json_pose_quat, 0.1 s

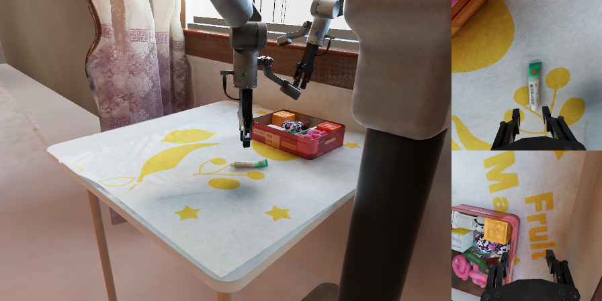R 468 -310 142, 10 26 -96, 20 -95 -23, 56. L 338 75 75, 0 -1 -100, -83 56 -1, 34. Camera -225 623 384, 70 -60 -40, -65 -76 0
{"right": {"position": [0.468, -0.310, 0.142], "rotation": [0.125, -0.986, -0.092, -0.063], "gripper": 0.056}, "left": {"position": [0.338, 0.075, 0.075], "rotation": [0.002, 0.470, -0.883, 0.006], "gripper": 0.034}}

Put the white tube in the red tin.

{"left": {"position": [0.338, 0.081, 0.072], "rotation": [0.002, 0.464, -0.886, 0.001], "gripper": 0.035}}
